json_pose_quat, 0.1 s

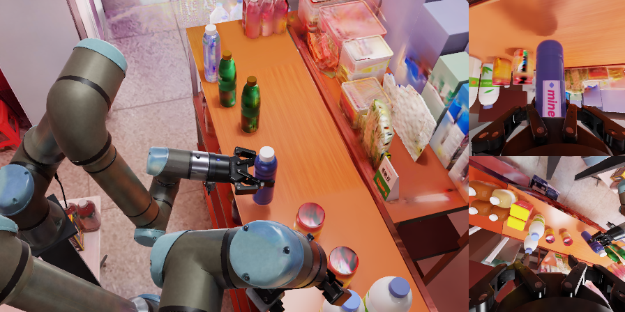R 381 -365 805, 49 2 -87, 0 100 2, 88. L 563 -46 558, 79 -57 -22, 59 81 0, 60. Camera 79 -512 1539, 37 47 -80, 79 -62 0
{"right": {"position": [0.381, -0.365, 0.805], "rotation": [0.252, 0.000, 0.968, 0.008], "gripper": 0.088}, "left": {"position": [0.563, -0.046, 0.558], "rotation": [0.593, 0.244, 0.743, -0.192], "gripper": 0.060}}

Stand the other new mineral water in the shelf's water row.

{"left": {"position": [0.559, -0.044, 0.562], "rotation": [0.594, 0.244, 0.742, -0.193], "gripper": 0.020}}
